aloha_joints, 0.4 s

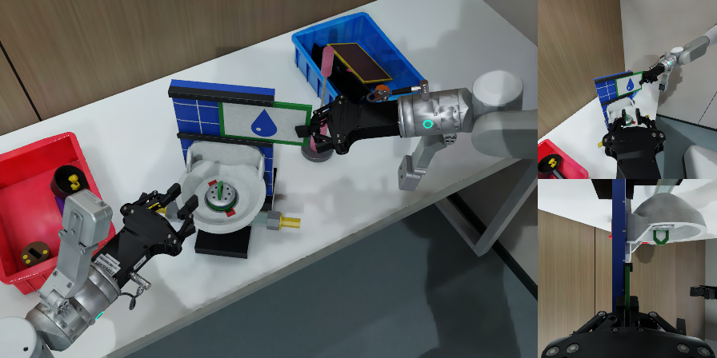R joints 78 44 -99 -84 -103 3 -12, 571 -27 226, 53 79 -31, -83 56 0, 4. L joints -44 54 59 -71 -66 -15 -49, 533 178 234, 46 -88 -8, -89 -46 0, 23. Camera 151 252 830, 50 -26 -83, -46 -89 0
[-0.775, 0.941, 1.038, -1.242, -1.143, -0.268, -0.863, 0.32, 1.367, 0.774, -1.735, -1.459, -1.797, 0.050, -0.214, 0.06]

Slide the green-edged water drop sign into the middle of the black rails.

[-0.775, 0.941, 1.038, -1.242, -1.143, -0.268, -0.863, 0.33, 1.370, 0.679, -1.724, -1.375, -1.776, 0.032, -0.211, 0.28]
